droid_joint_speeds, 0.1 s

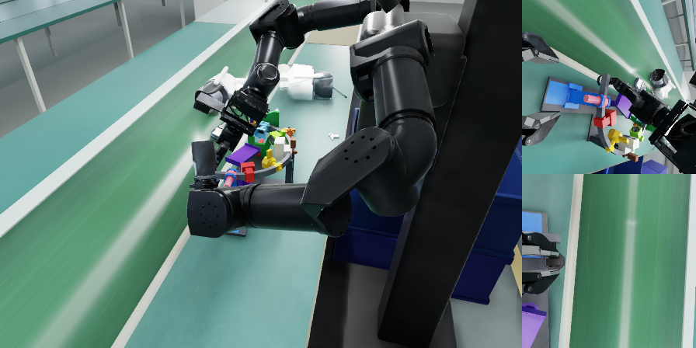R joints 103 -173 -72 -94 -135 -5 -74, 425 108 178, 48 3 -88, 9 -100 1, 18. L joints 25 75 -3 -105 42 -1 -49, 359 301 201, 26 -79 -55, -94 -33 3, 64. Camera 52 989 788, 21 -79 -57, -97 -26 0

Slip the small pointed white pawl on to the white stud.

[-0.06, 0.42, 0.01, -0.84, 0.17, -0.31, -0.32, 0.82, 0.00, 0.00, 0.00, 0.00, 0.00, 0.00, 0.00, 0.40]
